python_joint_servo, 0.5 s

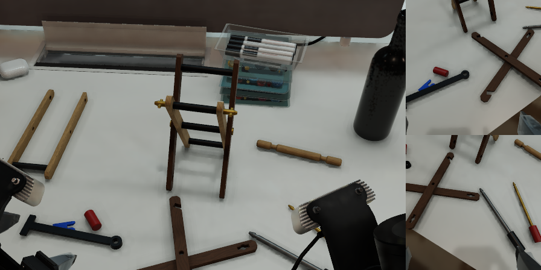R joints 32 50 36 -23 3 -1, 255 -145 166, 67 40 -62, 53 -85 1, 88. L joints -32 50 36 -23 -3 0, 262 158 167, 69 -37 -62, -48 -88 -1, 88. Camera -28 -56 625, 72 7 -69, 10 -100 0
right.servo_j([0.563, 0.868, 0.625, -0.396, 0.046, -0.026])
right.gripper.move(0.088)
left.servo_j([-0.551, 0.870, 0.623, -0.399, -0.047, 0.008])
left.gripper.move(0.088)

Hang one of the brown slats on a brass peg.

right.servo_j([0.614, 1.150, 0.829, -0.546, 0.032, -0.551])
right.gripper.move(0.072)
left.servo_j([-0.551, 0.870, 0.625, -0.400, -0.045, 0.008])
